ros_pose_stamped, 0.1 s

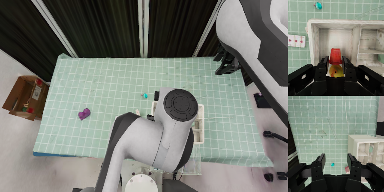R 534 -205 409, 0 1 -100, -100 -2 0, 46. L 364 -45 232, 12 0 -99, 2 -100 0, 27. Camera 218 20 842, 38 3 -93, 10 -100 1
right_pose: {position: {x: 0.5337, y: -0.2051, z: 0.4085}, orientation: {x: -0.714, y: 0.701, z: 0.002, w: 0.002}}
right_gripper: {position: 0.0459}
left_pose: {position: {x: 0.3636, y: -0.0451, z: 0.2318}, orientation: {x: 0.998, y: 0.012, z: 0.061, w: 0.002}}
left_gripper: {position: 0.0271}

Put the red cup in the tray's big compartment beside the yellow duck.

right_gripper: {position: 0.0461}
left_pose: {position: {x: 0.3637, y: -0.0442, z: 0.2329}, orientation: {x: 0.998, y: 0.013, z: 0.060, w: 0.001}}
left_gripper: {position: 0.0421}
